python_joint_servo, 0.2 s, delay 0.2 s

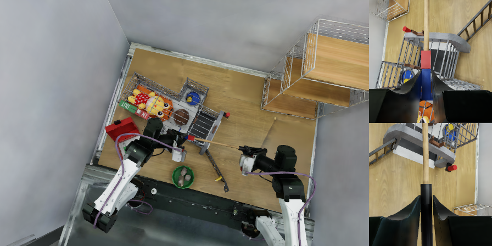R joints 13 71 68 -48 -41 -77, 291 -150 230, 31 75 -59, 87 2 49, 18. L joints -17 69 60 -33 48 67, 284 112 230, 27 -86 -43, -87 -3 -49, 14. Camera 172 93 1117, 19 4 -98, 23 -97 0
right.servo_j([0.234, 1.240, 1.192, -0.844, -0.719, -1.339])
right.gripper.move(0.018)
left.servo_j([-0.300, 1.199, 1.052, -0.568, 0.841, 1.162])
left.gripper.move(0.014)

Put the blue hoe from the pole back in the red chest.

right.servo_j([0.217, 1.237, 1.192, -0.867, -0.630, -1.333])
right.gripper.move(0.000)
left.servo_j([-0.234, 1.193, 1.060, -0.647, 0.796, 1.205])
left.gripper.move(0.000)
